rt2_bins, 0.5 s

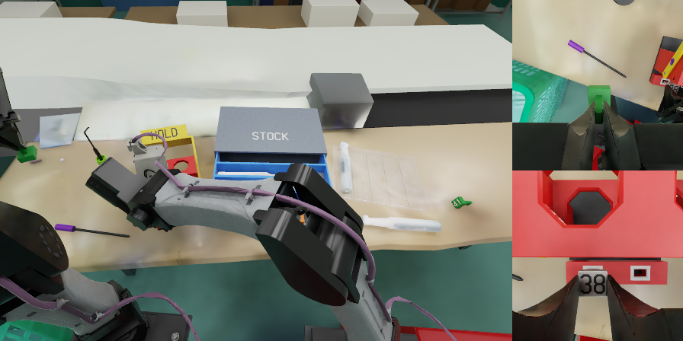R 250 221 83, 67 25 -70, 33 -94 -2, 26. L 220 405 310, 42 25 -87, 49 -87 -2, 7. Camera -69 -6 628, 64 3 -77, 7 -100 2

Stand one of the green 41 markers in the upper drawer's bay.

0 128 129 122 126 130 128 255 128 128 128 128 128 128 255
